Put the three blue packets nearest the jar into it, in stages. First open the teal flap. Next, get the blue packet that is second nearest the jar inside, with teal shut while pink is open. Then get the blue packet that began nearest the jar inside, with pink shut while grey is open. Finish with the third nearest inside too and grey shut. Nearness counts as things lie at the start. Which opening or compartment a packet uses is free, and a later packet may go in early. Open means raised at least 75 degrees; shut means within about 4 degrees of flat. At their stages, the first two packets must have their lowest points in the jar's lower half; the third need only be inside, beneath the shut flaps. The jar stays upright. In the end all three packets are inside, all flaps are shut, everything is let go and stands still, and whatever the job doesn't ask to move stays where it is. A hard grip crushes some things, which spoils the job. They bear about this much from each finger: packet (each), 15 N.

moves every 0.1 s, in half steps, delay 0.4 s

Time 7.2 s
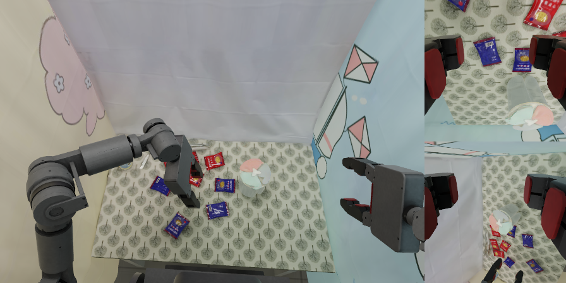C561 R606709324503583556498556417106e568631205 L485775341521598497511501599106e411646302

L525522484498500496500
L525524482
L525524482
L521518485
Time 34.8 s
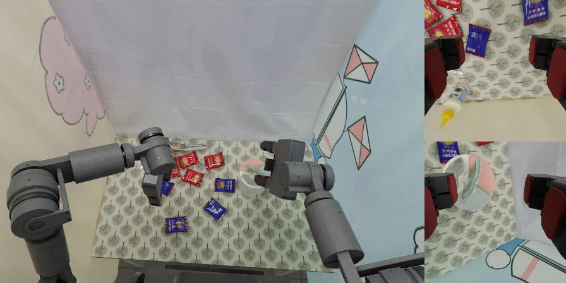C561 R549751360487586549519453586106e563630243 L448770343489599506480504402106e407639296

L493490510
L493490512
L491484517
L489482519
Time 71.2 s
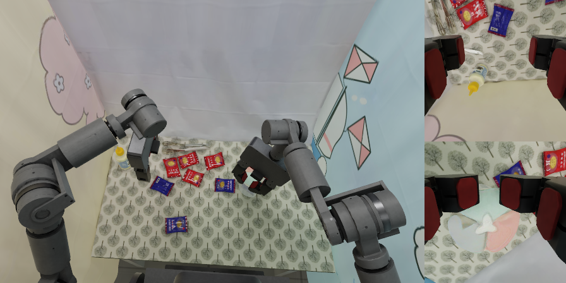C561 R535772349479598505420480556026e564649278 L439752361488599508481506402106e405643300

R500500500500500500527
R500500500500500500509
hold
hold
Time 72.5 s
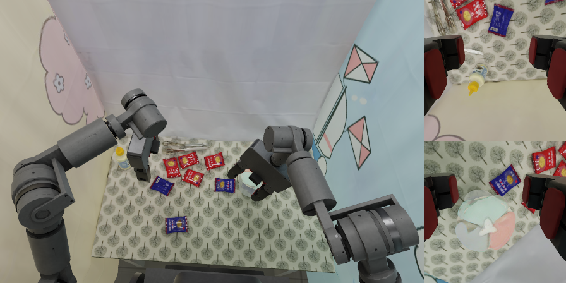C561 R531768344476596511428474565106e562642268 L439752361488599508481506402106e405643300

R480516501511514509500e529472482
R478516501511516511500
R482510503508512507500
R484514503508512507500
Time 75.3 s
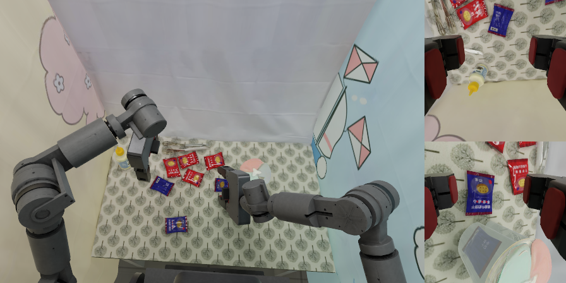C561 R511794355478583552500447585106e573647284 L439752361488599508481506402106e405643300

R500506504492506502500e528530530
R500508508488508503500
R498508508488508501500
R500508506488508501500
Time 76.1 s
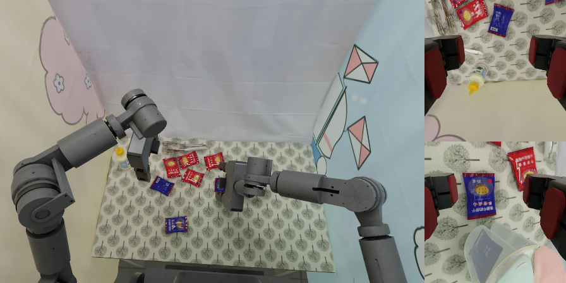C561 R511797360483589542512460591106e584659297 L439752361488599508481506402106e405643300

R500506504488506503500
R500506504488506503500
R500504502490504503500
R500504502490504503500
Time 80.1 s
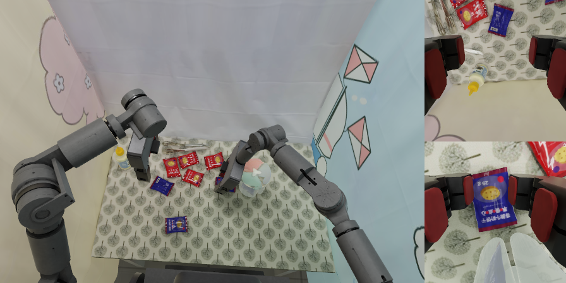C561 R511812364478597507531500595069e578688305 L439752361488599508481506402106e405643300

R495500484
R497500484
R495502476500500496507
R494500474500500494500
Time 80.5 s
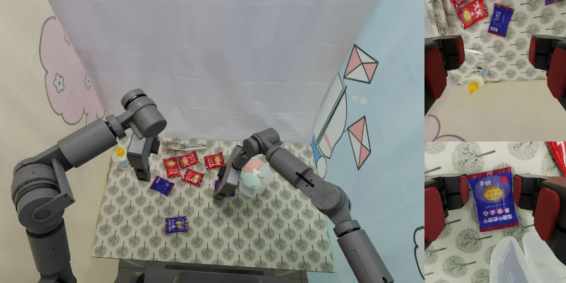C561 R509813358481598506530500595076e576685304 L439752361488599508481506402106e405643300

R492500472498500494500
R492500472498500496505
R495500482
R500500494500516498500
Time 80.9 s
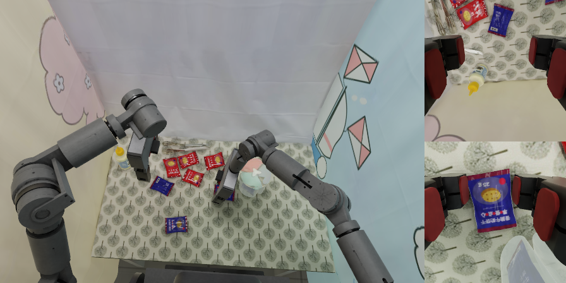C561 R508813354483598506531500595071e574684303 L439752361488599508481506402106e405643300

R500500496500530498500
R498500494500534500505
R496500494500536500500e502488498
R496500494500536500500
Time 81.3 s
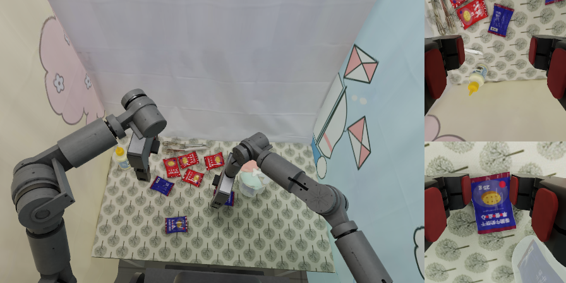C561 R506813349486599504532500595069e572682302 L439752361488599508481506402106e405643300

R498502494500534500510
R493500490500534500500
R487500487500536500500
R485500487500536500505
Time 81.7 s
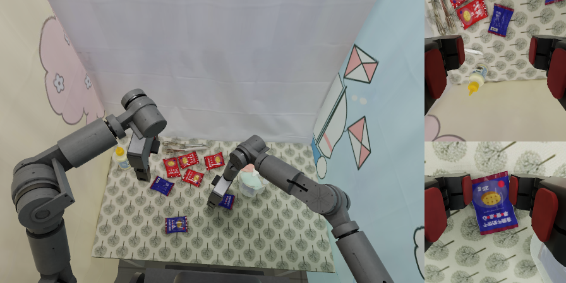C561 R506813348488599508555500583070e571680301 L439752361488599508481506402106e405643300

R485500487500536500500
R492498493500520500516
R498494498500504500520
R500476498500500498510
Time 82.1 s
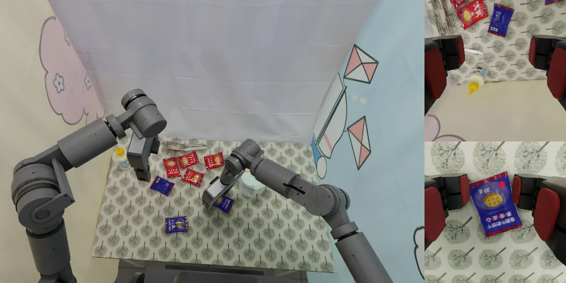C561 R504813346490599510575501566075e569678299 L439752361488599508481506402106e405643300

R500462500500500500507
R502446502500500500508
R502436502500500500514
R500462500
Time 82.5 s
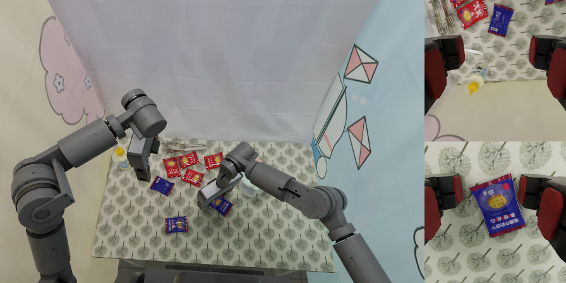C561 R502812344491599511583501556096e566676297 L439752361488599508481506402106e405643300

R500492500
hold
hold
hold
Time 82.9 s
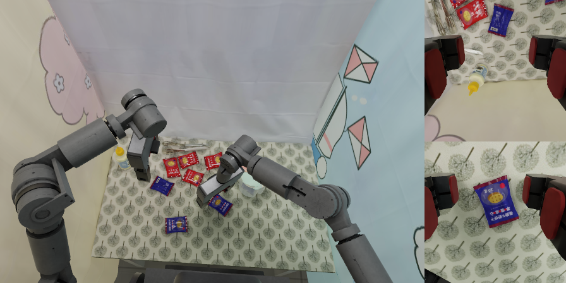C561 R502801345491599512582500557106e567671296 L439752361488599508481506402106e405643300

R510508493500498498500
R515514489498496498500
R519518489498494498500
R519518489
R517518487498496498500
R515516489498494498500
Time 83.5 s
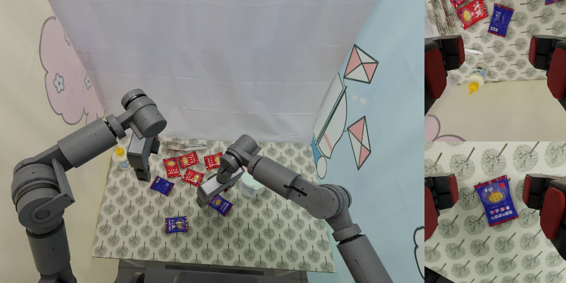C561 R503801344492599511582500557106e568670296 L439752361488599508481506402106e405643300

R514520493498492498500
R510524495498494498500
R508526494498494498500
R508526494498492498500e509526513
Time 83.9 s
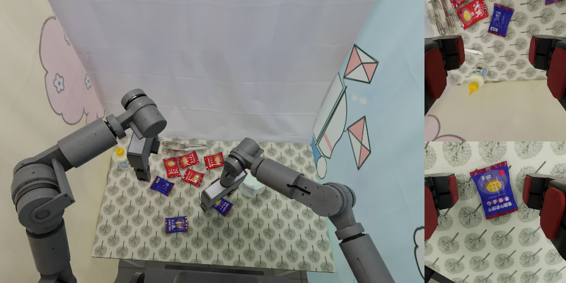C561 R506805341493599509580500560106e570670298 L439752361488599508481506402106e405643300

R504526496498496500485e507526512
R502524500500500500485
R502516500500500500487
R500508500500500500482
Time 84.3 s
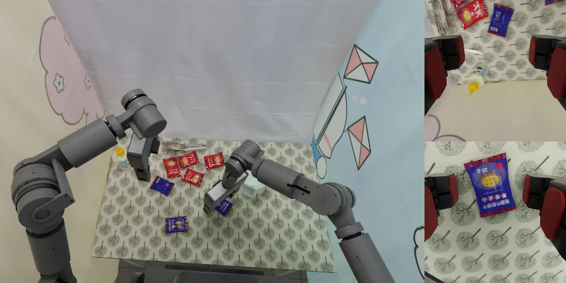C561 R509810340494599508576500565106e571673299 L439752361488599508481506402106e405643300

R496502496500502500494
R489500489500506500500
R487500487500508500508
R487500487500508500500
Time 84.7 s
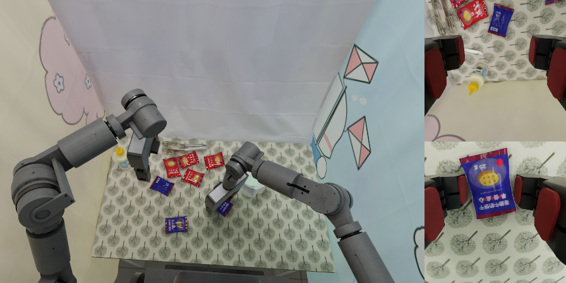C561 R510814339494600507576500565076e571676300 L439752361488599508481506402106e405643300

R485500485500508500500
R485500485500508500500e494508500
R492496493500504500518e502508504
R498496498500500500523
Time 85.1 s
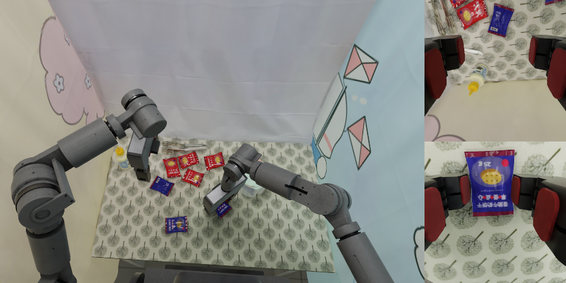C561 R508814338494600507579500562072e570676300 L439752361488599508481506402106e405643300

R500478500500500500510
R500460500500500500505
R500446500500500500508
R500438502500500500512
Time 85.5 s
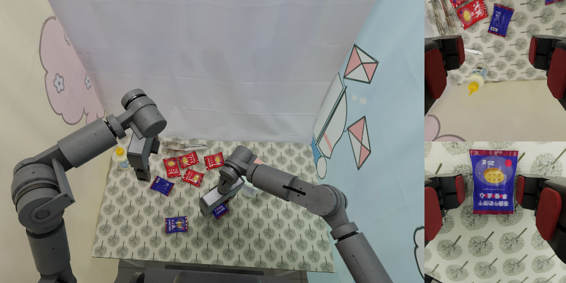C561 R505813336494600508581500559092e569676299 L439752361488599508481506402106e405643300

R500462500
R500488500
hold
hold
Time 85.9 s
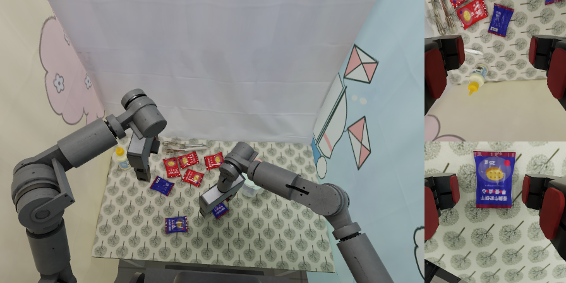C561 R505805335494600507581500559106e570672298 L439752361488599508481506402106e405643300

hold
R500500498502500506500 L512502505502506500500
R502500498505500514500 L523502511504510498500
R502498502505500516500 L527500510506512496500
R502496506505500516500 L527500510506512494500
R500498502505500514500 L525500510506510494500
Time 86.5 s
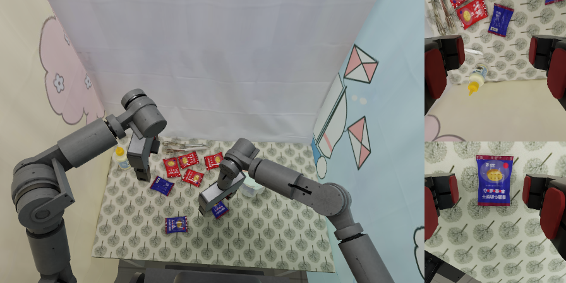C561 R505802335493599508581501559106e572669298 L439752361488599509480506402106e405643300

R502496502505502514500 L523500513504508496500
R502496500505504514500 L525500512502508494500
R502498500507506516500 L527500512502508494500
R502498498507506516500 L527500512502508494500
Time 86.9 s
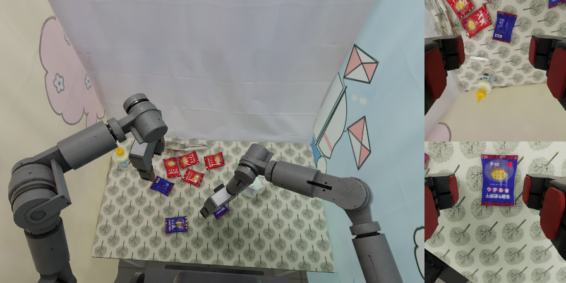C561 R505802334483598510580508560106e583665300 L444753362492599512472509404106e404643300

R502496500505506514500 L523502511502508494500
R502496498505508512500 L523502513502508494500
R502496496505510512500 L525500514500508494500e506502502
R502496494505510512500 L525500512500506492500e508502502
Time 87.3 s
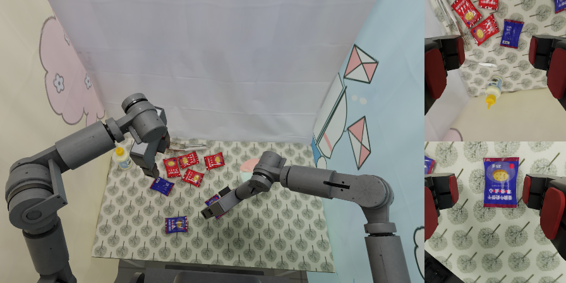C561 R505801333473595515580514558106e592661300 L449752365497599515467513406106e403643300

R502496496505510512500 L525502510500506492500
R502496496505510510500 L523502509500506494500
R498494494504510508500 L523500511500506492500
R500494494506510508500 L525500512500506492500
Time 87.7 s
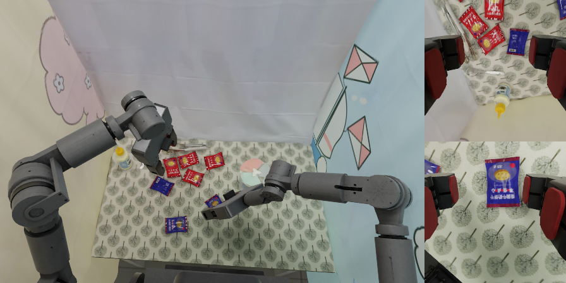C561 R506801332466592520582519553106e597656298 L454752368503599515462515409106e403644301

R496492492506510508500 L527502512500506492500
R498492492506510508500 L527502512498506492500
R496492492506508508500 L523502513498506492500
R500494496506498506500 L523502511500504492500e500508506
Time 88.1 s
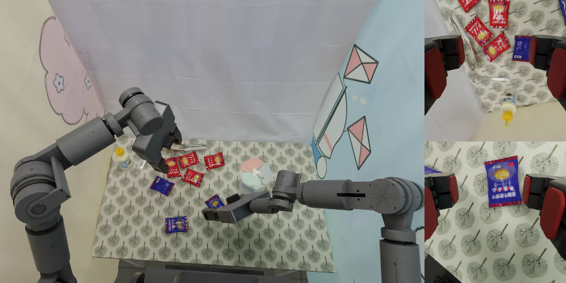C561 R506800330461589526585524547106e594650292 L459753371508599515459517410106e403646303

R500496500506490506500 L525502510499504490500e500508506
R500498502506486508500 L527502510497504490500
R500500500506486508500 L525502512497504490500
R500498502506488506500 L523502511497504490500
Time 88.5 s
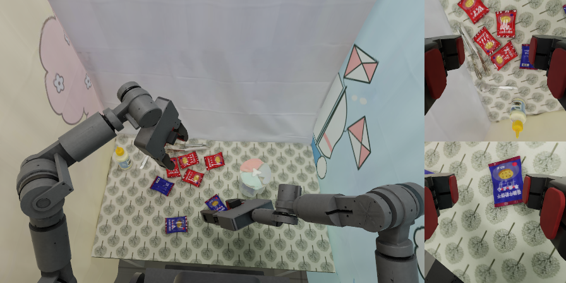C561 R506799328458585531586526544106e582643283 L464753373515598514457519412106e403649306

R502500500506490508500 L523502509499506490500
R504502500506488508500e511516517 L525502510499504490500
R504504502508488507500e522520525 L525502512497504490500
R504502502509490509500 L525504510497504490500
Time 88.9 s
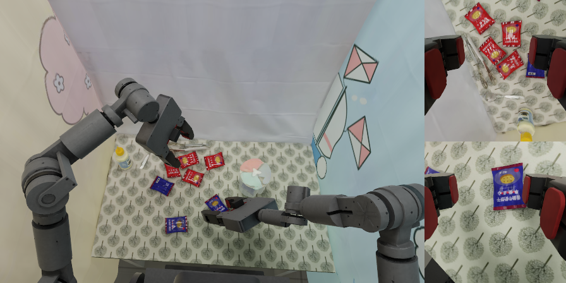C561 R506798329451581532581527553106e582643284 L470753376522597512455521413106e403652308

R502500500507492510500 L523502511499504490500
R504502500508492507500 L525502510499504490500
R506504500510492507500 L525502510497504488500e506516508
R506506500511492509500e524538533 L525504508497504488500
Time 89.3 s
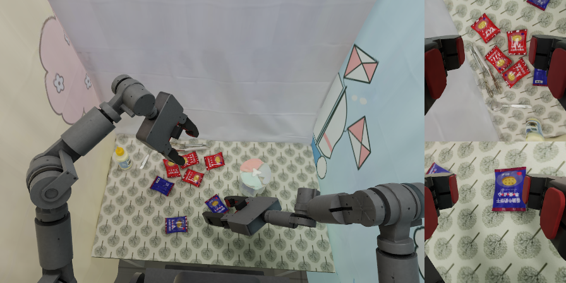C561 R507799329444577531574528561106e583647287 L475753379530595510454524414106e403656310

R506506500511494509500e532544536 L527504510497504488500
R506504502511496509500 L525502510499502490500
R506504500511496509500 L523504509499502490500e495518508
R506506500512498507500 L525502508499504486500
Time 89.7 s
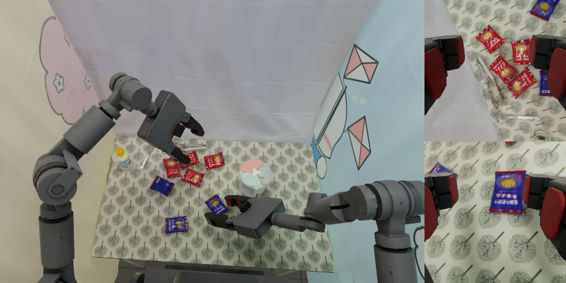C561 R508799329438571533568528568106e585652291 L480754380538592508453526416106e403660313

R506506500512500507500 L527504510499504486500
R506506502513500509500 L527504510499502488500
R504506500512500507500 L525504508499502488500
R504506500512502507500 L525502508499502488500
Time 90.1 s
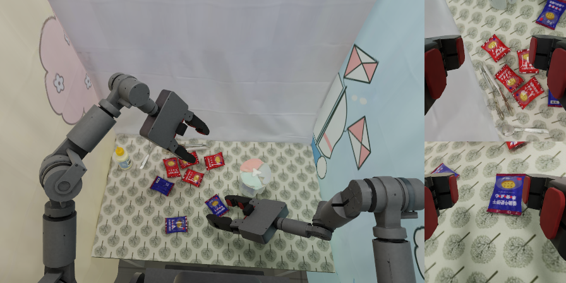C561 R509801329432564536564526573106e589662298 L485754382545589506453529417106e404665315

R504506500514502507500e519572523 L525502510499502486500e506526508
R504506498514504507500 L527504510499504486500
R504506500514504507500 L529502508499504486500
R504506500512504505500 L524506507499502488500
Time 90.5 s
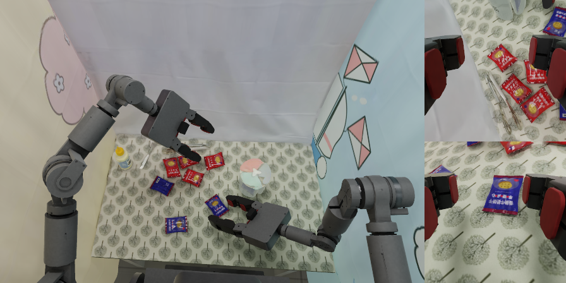C561 R510802329429557542562523575106e591674303 L490755385553584505455533417106e403671317

R504506500512506505500 L524504507499502486500
R504506500512506505500 L527502508501502486500
R502504500514506505500 L527504508501502486500e490518505
R502504502514506505500 L527502508501502484500
